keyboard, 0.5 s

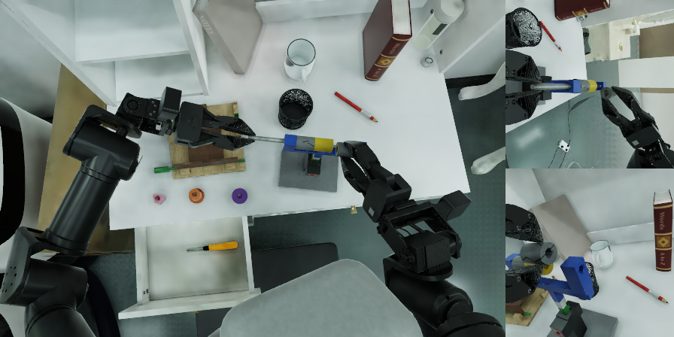R 195 734 189, -36 51 78, -3 83 -56, 30. L -6 773 230, 94 34 -10, -11 0 -99, 10. Camera 1003, 0 98 20, 100 0 0

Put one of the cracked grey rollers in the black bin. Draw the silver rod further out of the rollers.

R> a11 r10 w68 k6 q12 l4 x30 L> x10
